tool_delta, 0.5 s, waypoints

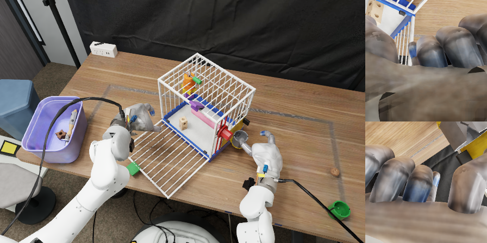R 255 778 492, -42 41 81, -91 -16 -39, 77, tips -55 -127 219, -62 -222 220, -19 -163 137, 1 -168 131, 22 -172 125. L -103 728 536, 42 89 19, -42 1 91, 58, tips -48 130 216, -50 208 218, -11 152 137, 10 155 132, 31 158 127. Camera 880, 0 80 60, 100 0 0

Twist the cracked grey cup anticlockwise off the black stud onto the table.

R515526508508502510503 L500500500500500500503i500500500r500500500
